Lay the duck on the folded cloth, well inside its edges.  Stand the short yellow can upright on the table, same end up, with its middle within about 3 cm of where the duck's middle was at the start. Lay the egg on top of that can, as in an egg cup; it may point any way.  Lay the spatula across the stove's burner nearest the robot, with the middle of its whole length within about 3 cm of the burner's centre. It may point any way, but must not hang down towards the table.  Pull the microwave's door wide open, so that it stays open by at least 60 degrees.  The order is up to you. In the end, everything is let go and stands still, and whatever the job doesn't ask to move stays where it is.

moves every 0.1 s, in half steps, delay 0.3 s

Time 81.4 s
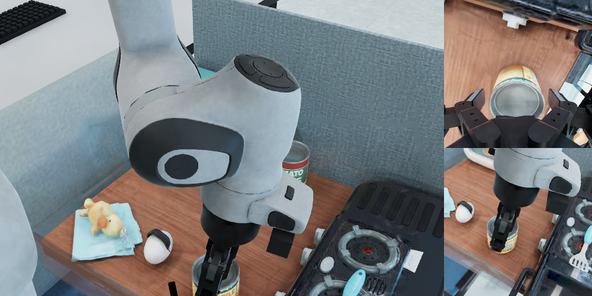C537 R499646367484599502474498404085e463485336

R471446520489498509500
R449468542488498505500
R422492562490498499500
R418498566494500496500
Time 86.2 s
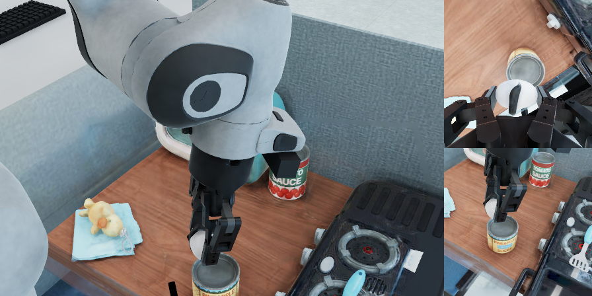C537 R497630369483598492531498405052e448482322

R500514498
R500508500
hold
hold
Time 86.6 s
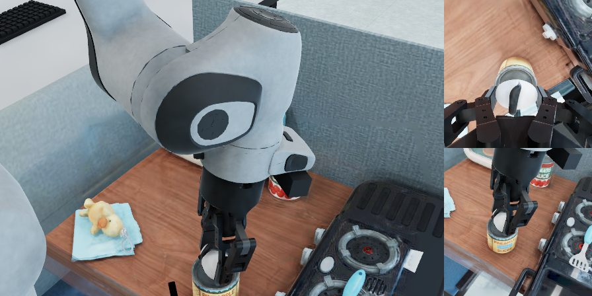C537 R499636367485599493535498407052e454482326

hold
hold
R500500500502500500527
R500500500502500500527
R498500500500500500527
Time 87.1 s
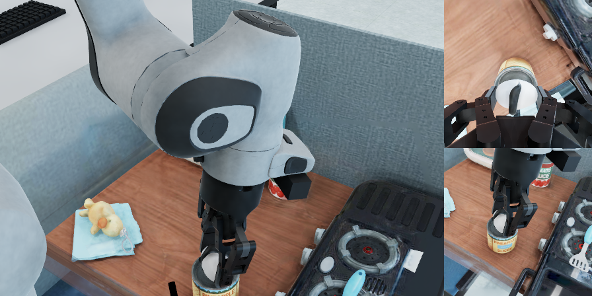C537 R499636367485599493536498407052e455482327

R498498500500500500520
R500498500500500498511
hold
hold
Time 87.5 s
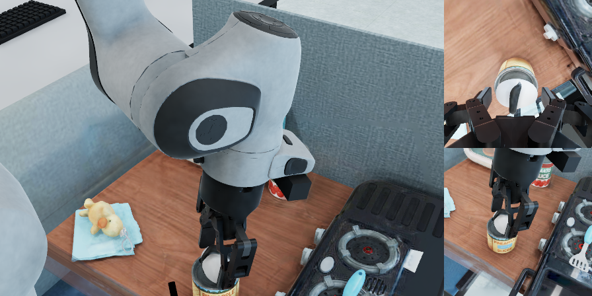C537 R499637367485599493536499407072e455482327

hold
hold
hold
R500484500498500502500
